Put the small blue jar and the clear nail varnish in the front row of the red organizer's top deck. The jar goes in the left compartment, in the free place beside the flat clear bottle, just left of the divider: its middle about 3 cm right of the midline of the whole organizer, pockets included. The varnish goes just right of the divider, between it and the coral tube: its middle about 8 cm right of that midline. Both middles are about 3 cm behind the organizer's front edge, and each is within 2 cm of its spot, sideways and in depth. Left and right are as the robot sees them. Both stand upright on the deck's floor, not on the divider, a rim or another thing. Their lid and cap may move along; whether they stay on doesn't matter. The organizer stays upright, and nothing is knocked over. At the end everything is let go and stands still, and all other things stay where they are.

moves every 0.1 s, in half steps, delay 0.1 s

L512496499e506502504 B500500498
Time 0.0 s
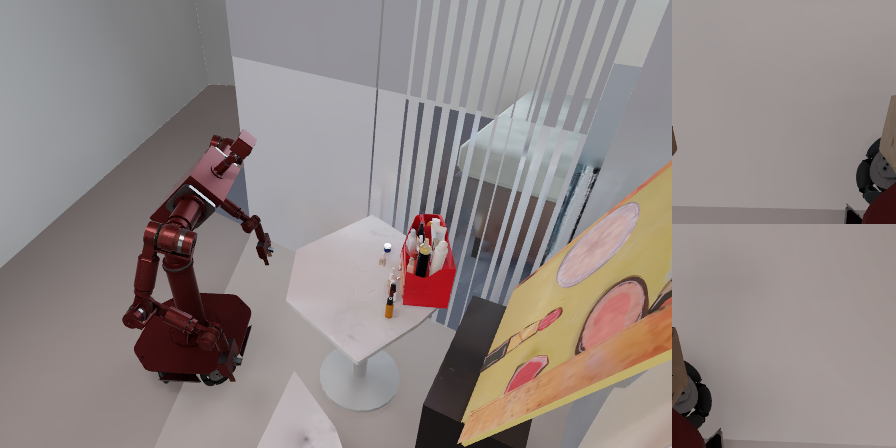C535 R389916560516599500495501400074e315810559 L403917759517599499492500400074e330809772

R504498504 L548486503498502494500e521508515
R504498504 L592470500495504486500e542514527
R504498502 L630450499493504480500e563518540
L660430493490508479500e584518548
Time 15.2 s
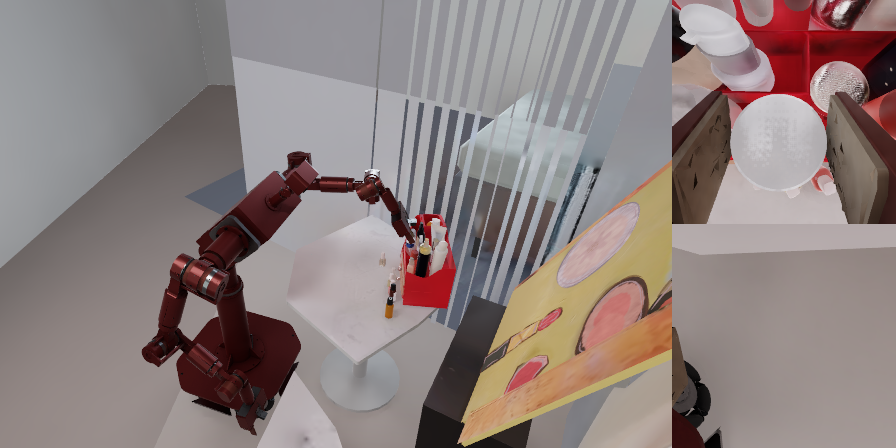C535 R424916499515599496466501406074e353810519 L580770610550587495491500400032e543733680

L502504499
hold
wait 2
L501512504
L504522505503500501490
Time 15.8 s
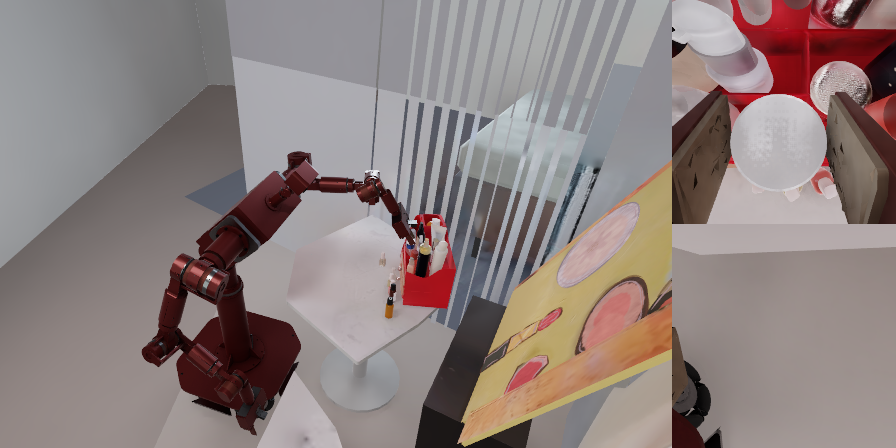C535 R424916499515599496466501406074e353810519 L581771610550587495491500400032e543734680

L507532506
L508538505
L507540506
L501540504
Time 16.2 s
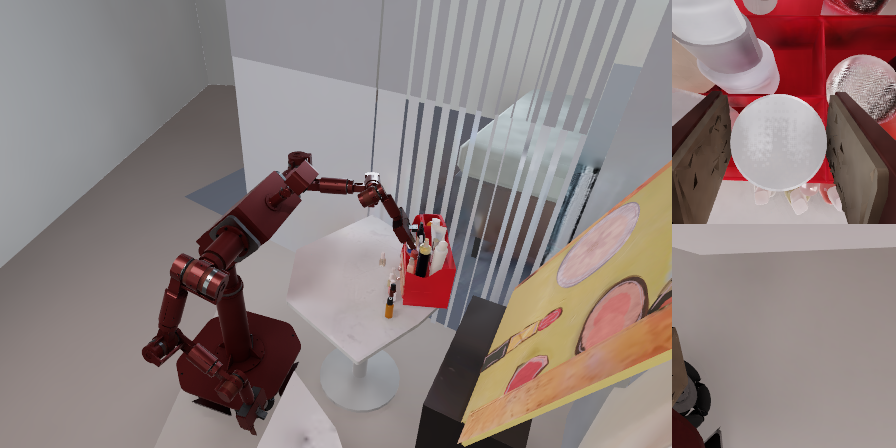C535 R424916499515599496466501406074e353810519 L582778611549587496490501400032e543738681

L501528502
L501518502
L500508500
hold
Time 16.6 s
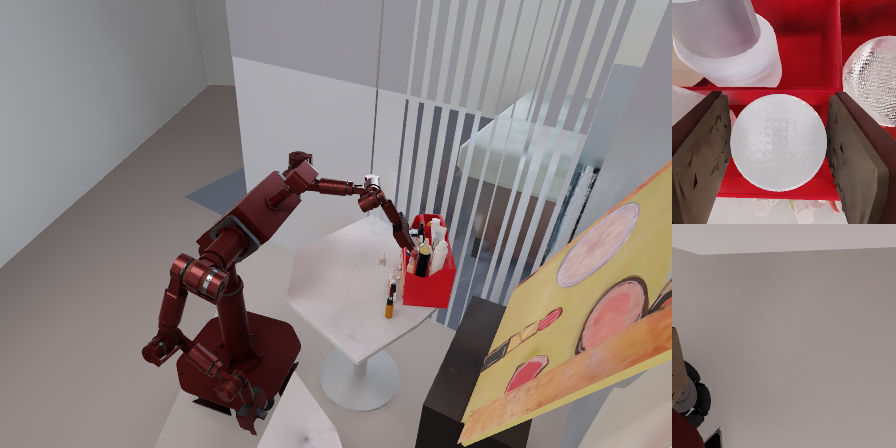C535 R424916499515599496466501406074e353810519 L583783611549587496490501401032e543741682

hold
hold
L498512501
L498526501
L498528501
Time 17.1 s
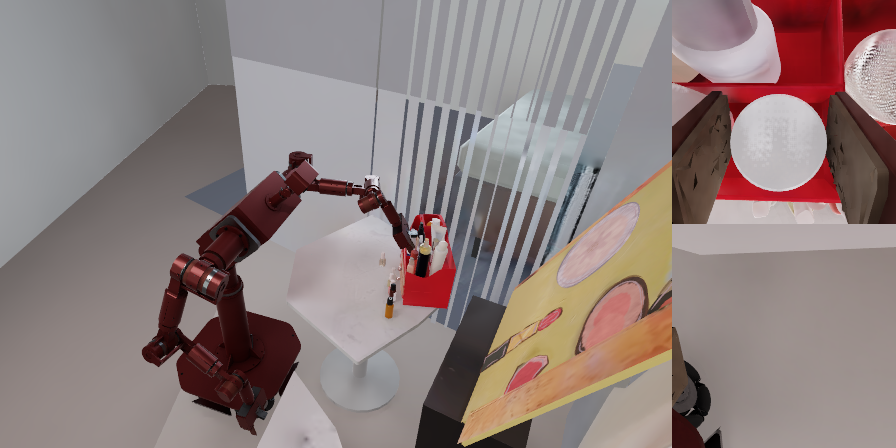C535 R424916499515599496466501406074e353810519 L582785611549587496490501400032e543742682

L500524500
L500512500500500500514
L500502500500500500505
hold
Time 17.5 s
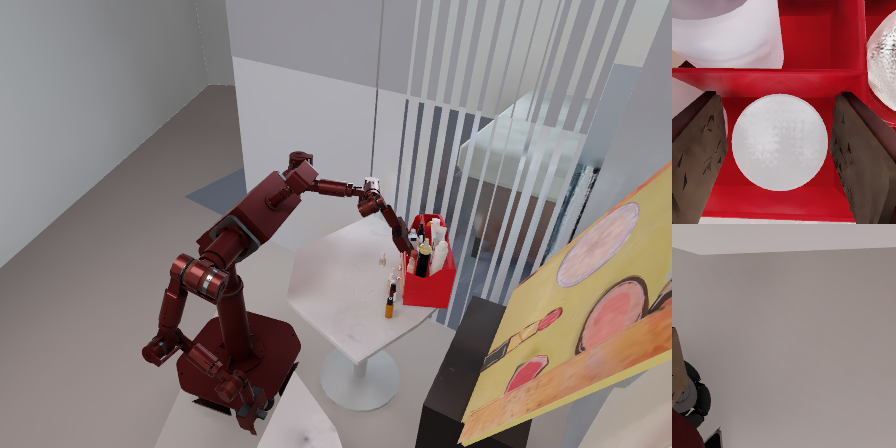C535 R424916499515599496466501406074e353810519 L583789612550587496491501400036e543745683

hold
hold
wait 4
L501486502
L501472502
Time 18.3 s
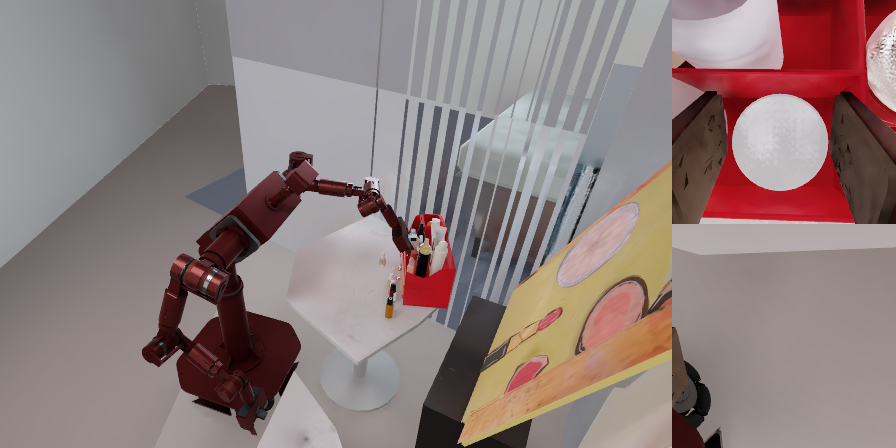C535 R424916499515599496466501406074e353810519 L582789612549587496491501400036e543744683

L498452501
L494438502
L457434510500512500500
L416436516503524501500
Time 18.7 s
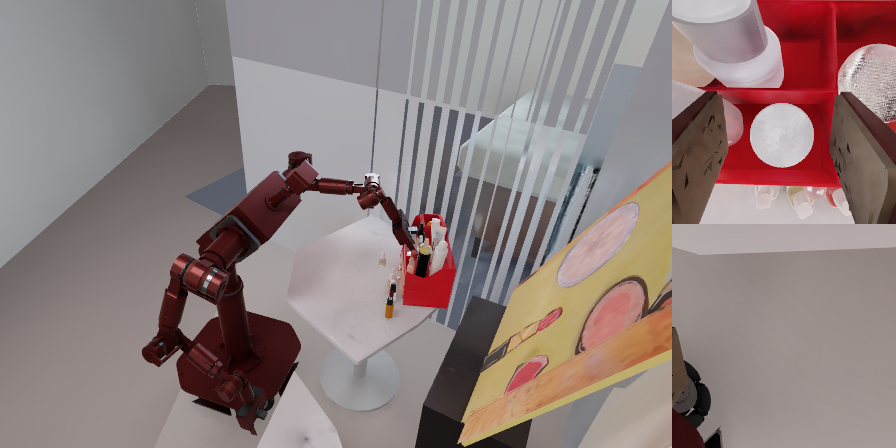C535 R424916499515599496466501406074e353810519 L580778612550587495489501401036e543739683

L404466529505536502500
L405494542506542504500
L437508537506548504500
L472514528508554504500
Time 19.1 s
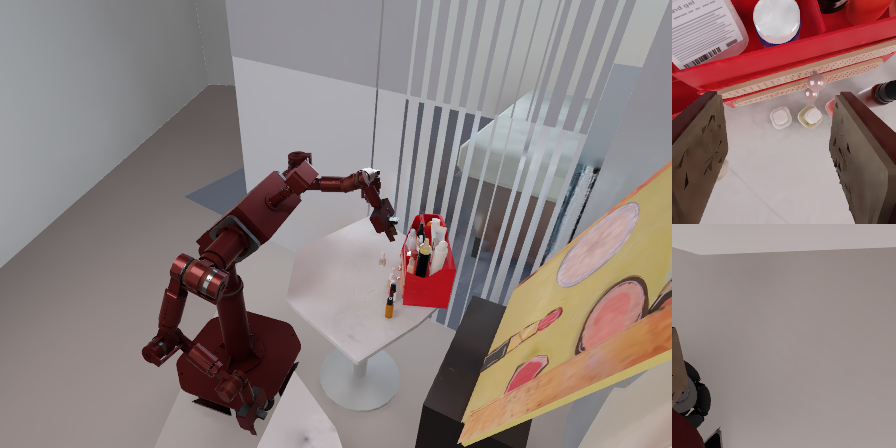C535 R424916499515599496466501406074e353810519 L561772618544588485461504408036e544738692

L485520527508554505500
L488524530507556506500
L489526532507554506500
L491528533508552505500
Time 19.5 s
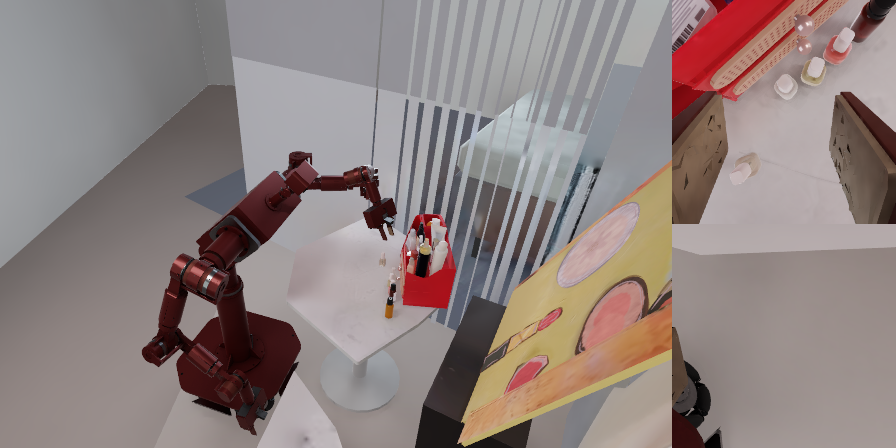C535 R424916499515599496466501406074e353810519 L558775623534591475429507430036e543742704

L494528534508554504500
L492530535507552506500
L492530535507552506500
L492528535507554506500
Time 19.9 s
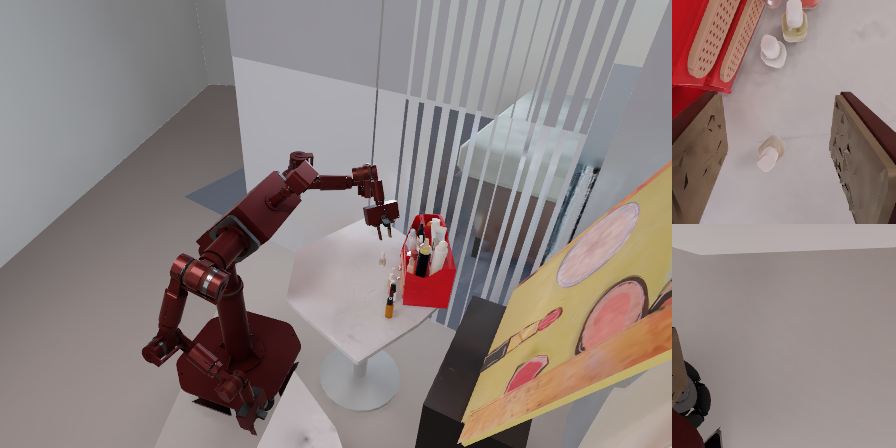C535 R424916499515599496466501406074e353810519 L555782631516594469404507472036e541748716

L493528533508554505500
L493530533508554505500
L496532529508554505500
L497534527508554504500
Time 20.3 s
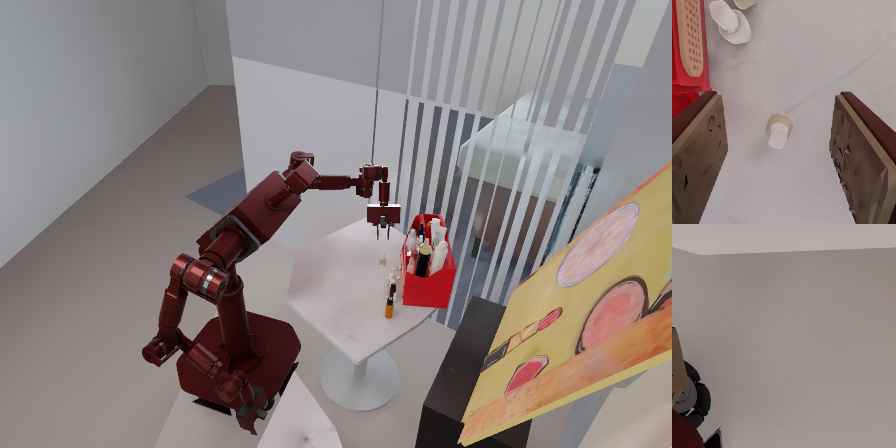C535 R424916499515599496466501406074e353810519 L554788637501596471401504510036e539750720

L504556528505538502500
L511580530503520503500
L515576522503512503500
L516564513501510502500
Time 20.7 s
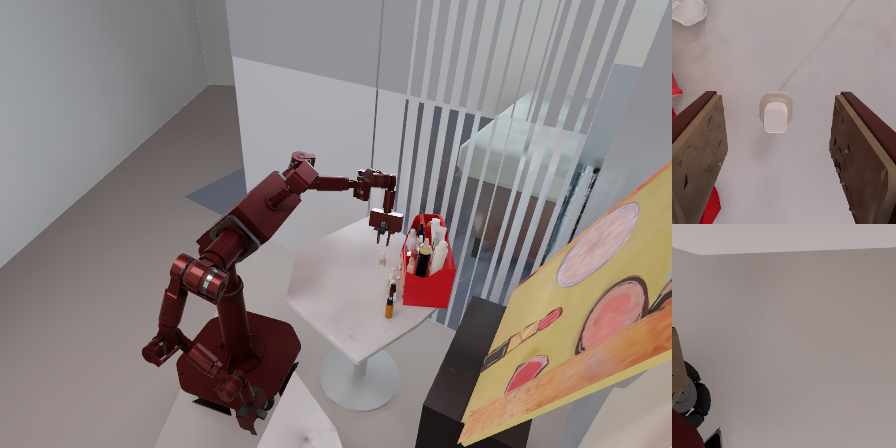C535 R424916499515599496466501406074e353810519 L555802644489597476409500540036e537755722

L510544509
L504526505501502502500
L501512502
hold
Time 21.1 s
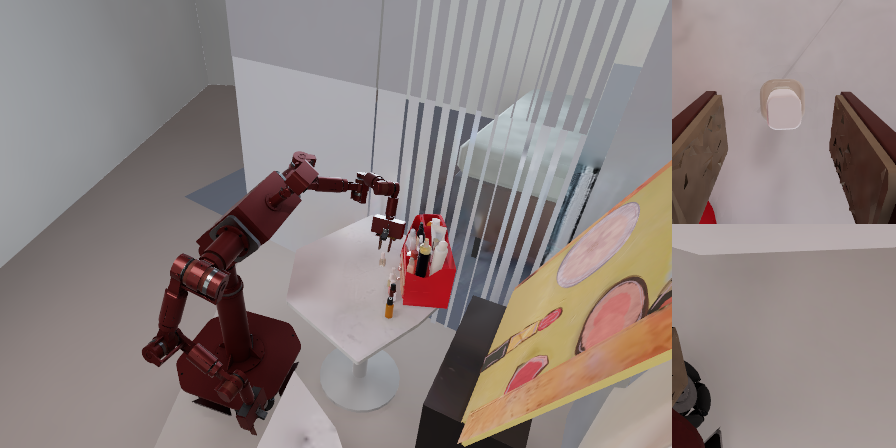C535 R424916499515599496466501406074e353810519 L557810646487597477410499544036e536759723

hold
hold
L500512500502498499500
L498524501502496499500
L496532501500496500500
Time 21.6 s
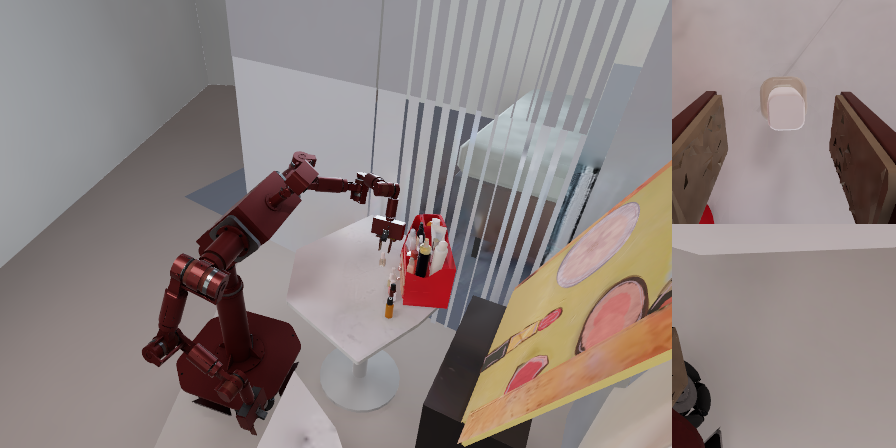C535 R424916499515599496466501406074e353810519 L557812646488597478410499543036e535760723

L496536501499496498500
L498528501
L500518500
L500508500500500500464
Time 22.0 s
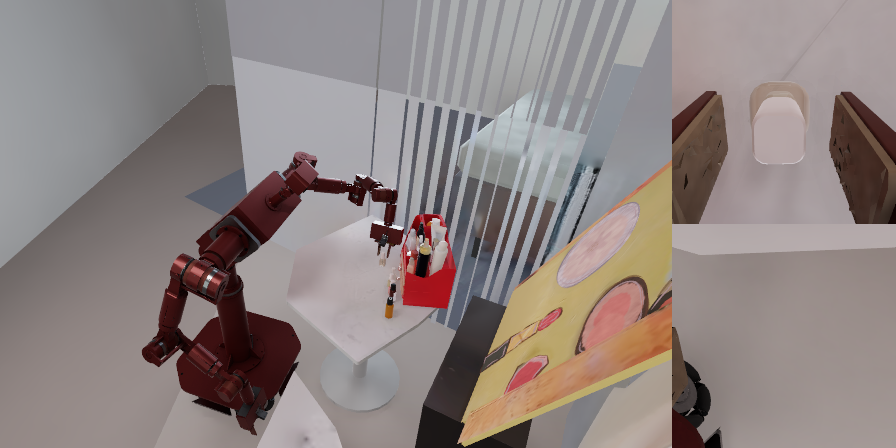C535 R424916499515599496466501406074e353810519 L556818645489597477409500542036e534763724

L499502503501500502464
L501500502500500500483
L500500500500500500483
L500500500500500500483
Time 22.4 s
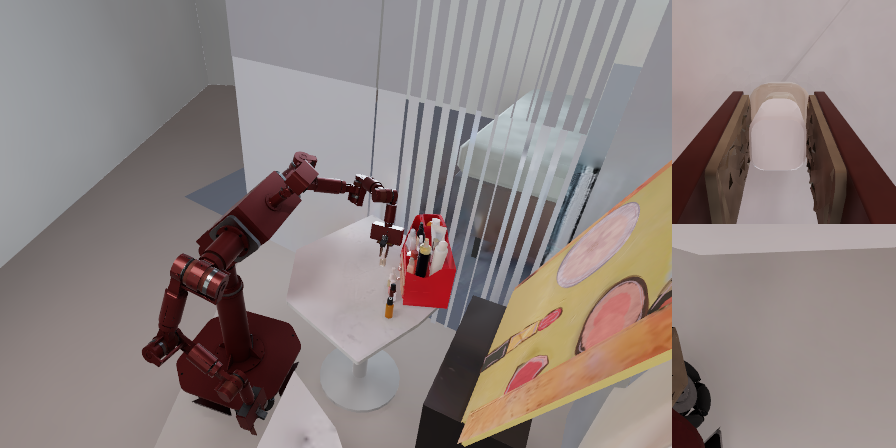C535 R424916499515599496466501406074e353810519 L557818645489597477409499541018e534763724

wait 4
L494482500
L489466498500498500490
L481430490500494500490
L474400486500492500490
L486390467500490500490
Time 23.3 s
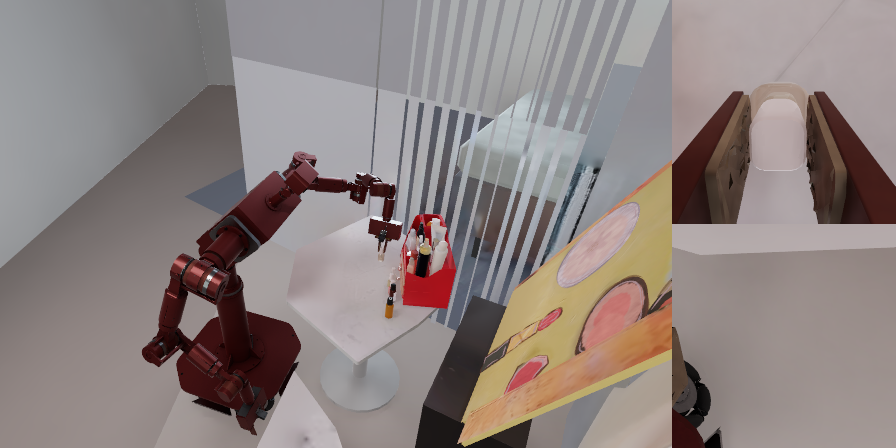C535 R424916499515599496466501406074e353810519 L554811645489597478408499539018e535760724

L500388449500488500490
L512392434499486498490
L519398425499482498490
L521400418499482498490
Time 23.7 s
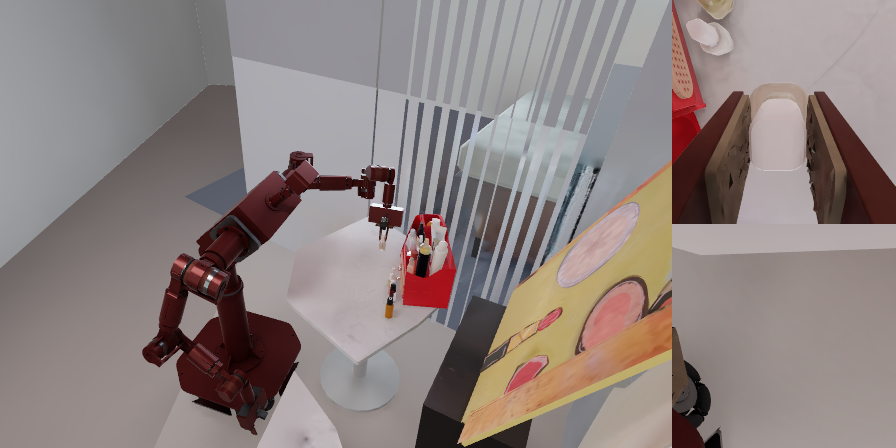C535 R425916499515599496467501406074e353810519 L554785633492597476404499527018e541746711

L524398421499484498490
L542422418498488501490
L564442419498488501490
L573472432500492500490
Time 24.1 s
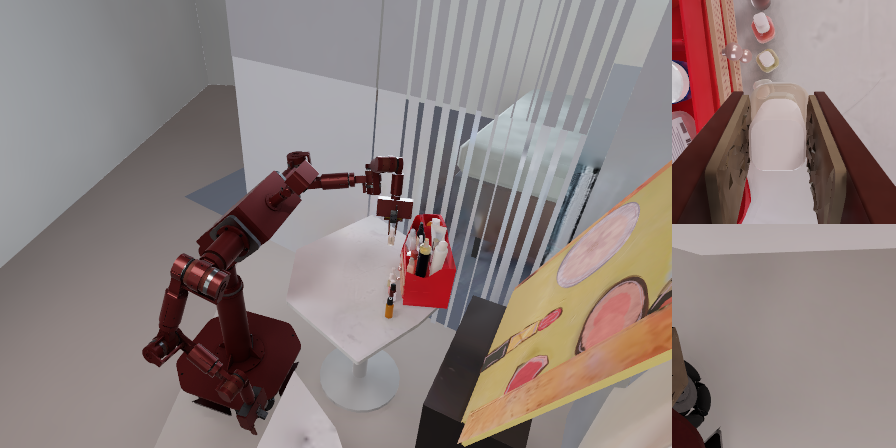C535 R425916499515599496467501406074e353810519 L562766616495597475401499515018e544731692

L568496443
L555510458
L539520468
L519520478
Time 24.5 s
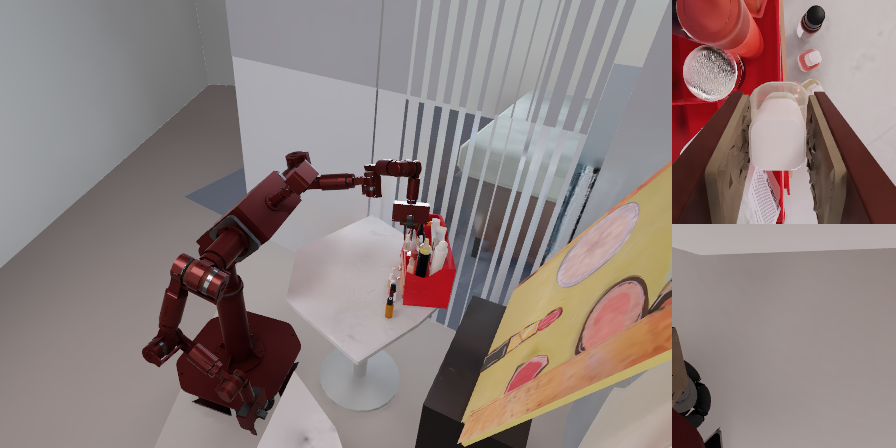C535 R424916499515599496467501406074e353810519 L575766605495597475401499514018e541724676

L508516488
L504510494
hold
hold
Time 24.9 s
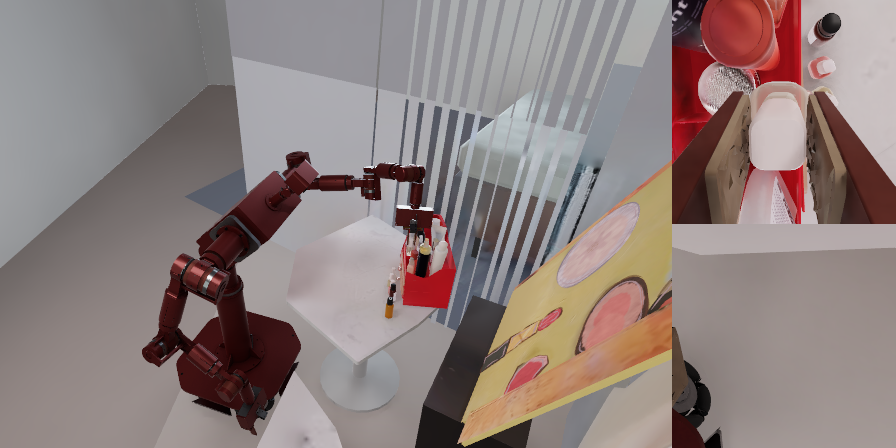C535 R424916499515599496466501406074e353810519 L577768603495597475401499514018e540724672

hold
L500510496499496498490
L501518491
L503524490500496500490
L504528492
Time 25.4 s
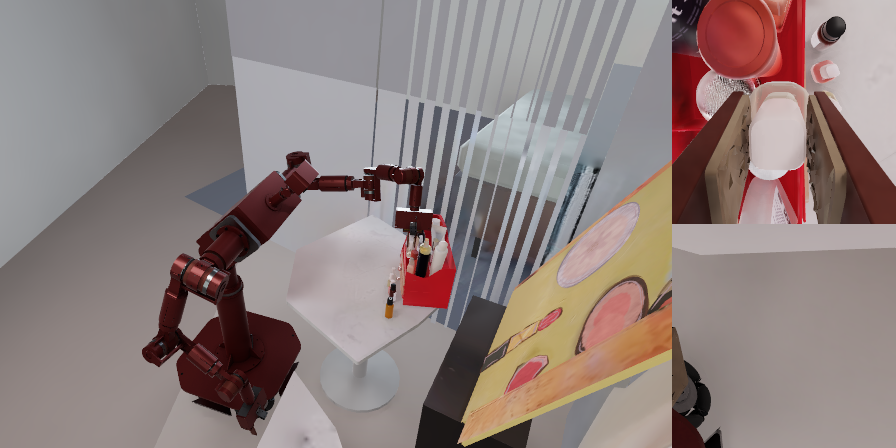C535 R424916499515599496466501406074e353810519 L578771601497597475401500512018e541726673

L500526496
L499520498
L500510500
hold
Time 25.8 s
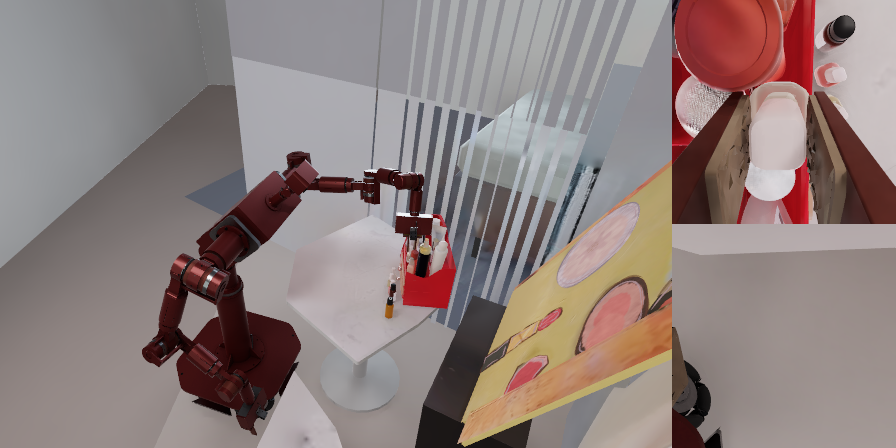C535 R424916499515599496466501406074e353810519 L578776600497597475401500511018e541729673

hold
hold
L500510500
L500520500
L500528500
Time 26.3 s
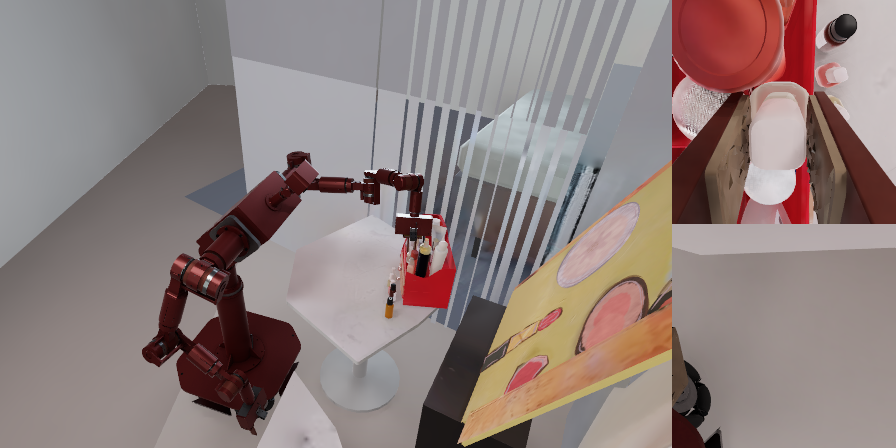C535 R424916499515599496466501406074e353810519 L578777600497597475401500511018e541730673

L501534502
L501526502
L500516500
L499508498502500499514
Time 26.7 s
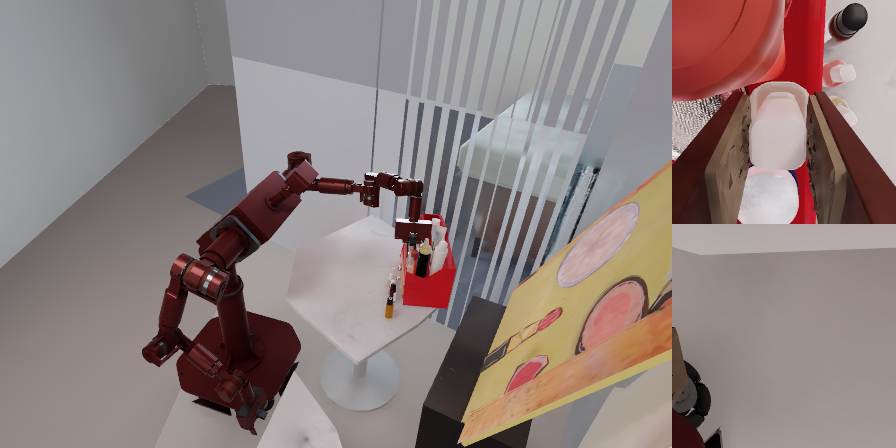C535 R424916499515599496466501406074e353810519 L578783601497597475401499511018e541734674

L500502500500500500511
hold
hold
hold
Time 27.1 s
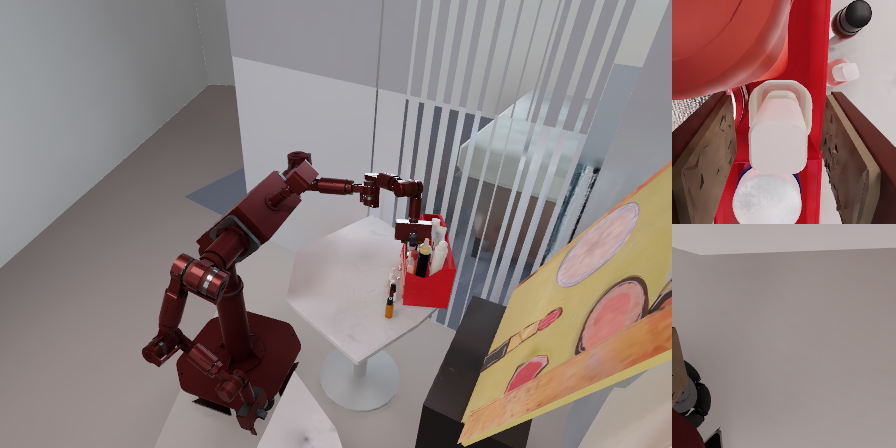C535 R424916499515599496466501406074e353810519 L578784601497597475401500511029e541734674

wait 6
L500480500
L501460502
L489436511
L475418518
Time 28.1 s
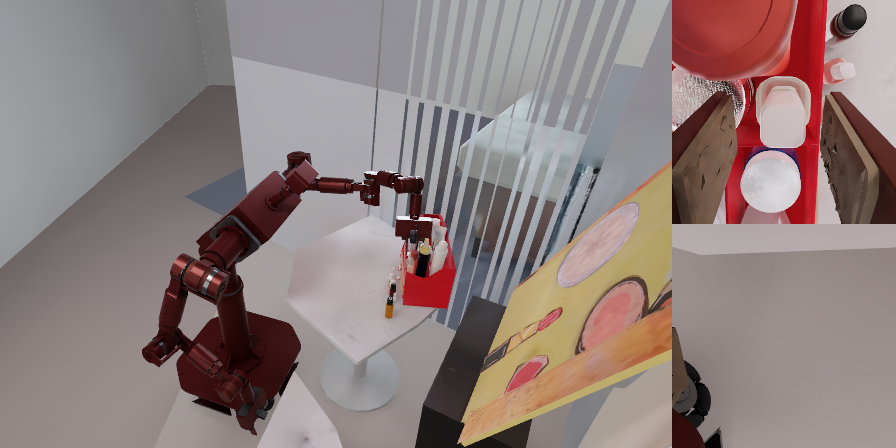C535 R424916499515599496466501406074e353810519 L578778601497597475401500510029e541731675

L470428522
L466444523
L477466517
L487480511
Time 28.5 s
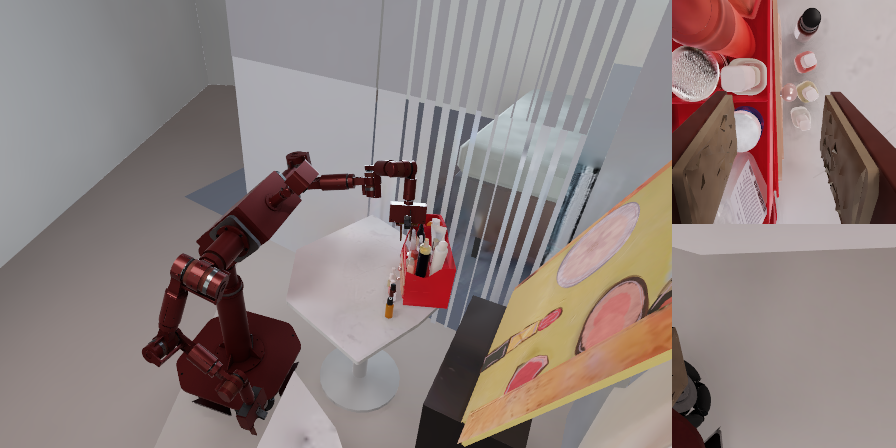C535 R424916499515599496466501406074e353810519 L571765606497597475401500511029e542725679

L493490505
hold
hold
hold
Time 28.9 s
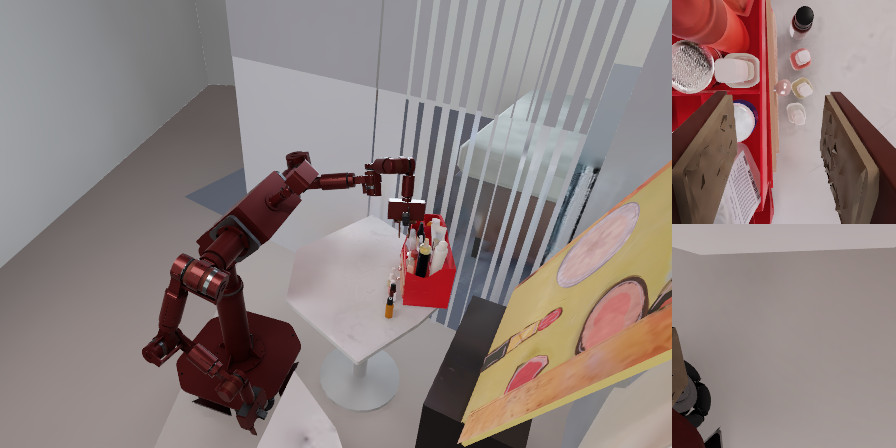C535 R424916499515599496466501406074e353810519 L570763607497597475401500511029e542725680

hold
hold
hold
hold
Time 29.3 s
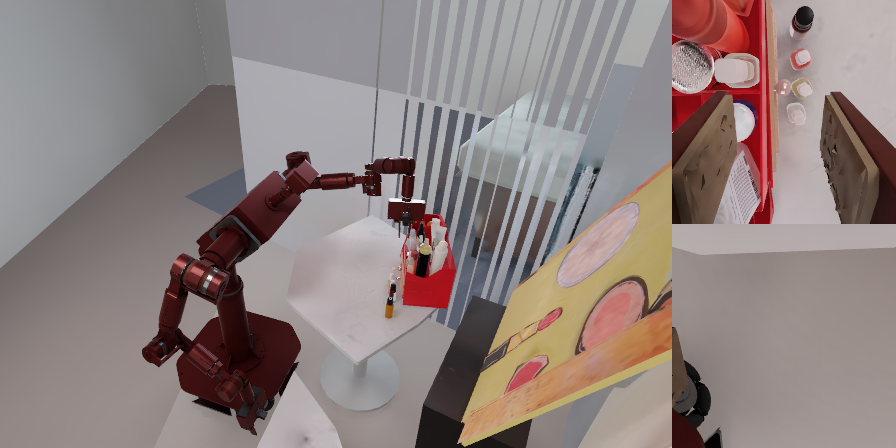C535 R424916499515599496466501406074e353810519 L570763607497597475401500511029e542725680

hold
hold
hold
hold
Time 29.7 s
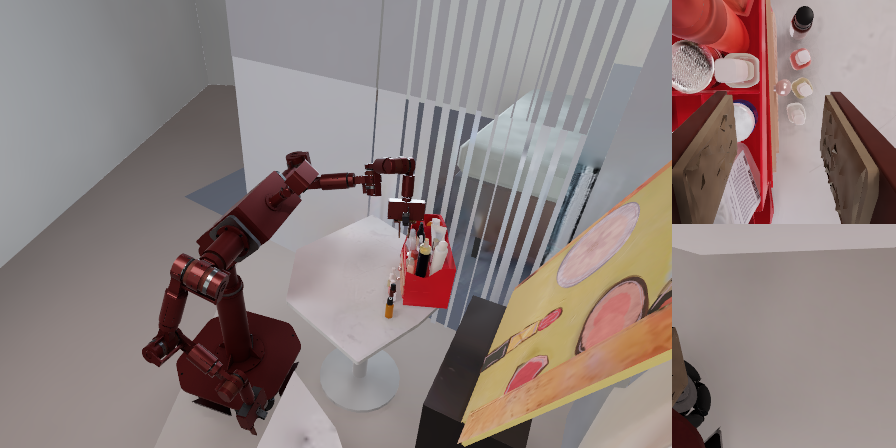C535 R424916499515599496466501406074e353810519 L570763607497597475401500511029e542724680

hold
hold
hold
hold
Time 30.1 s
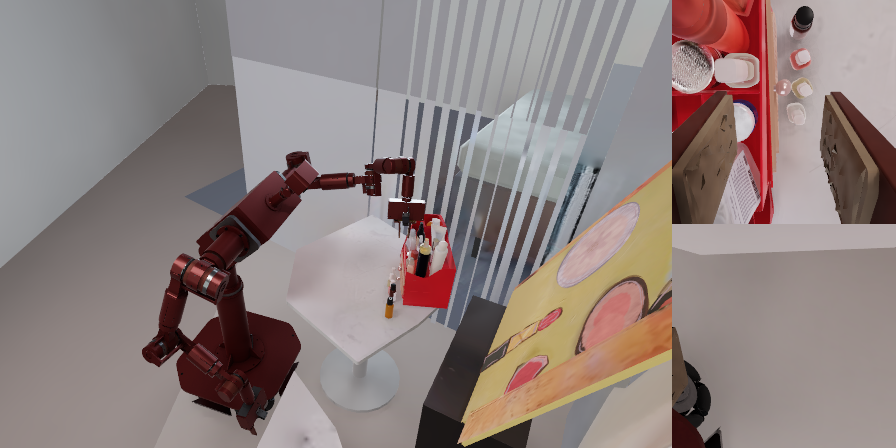C535 R424916499515599496466501406074e353810519 L570763607497597475401500511029e542724680

done
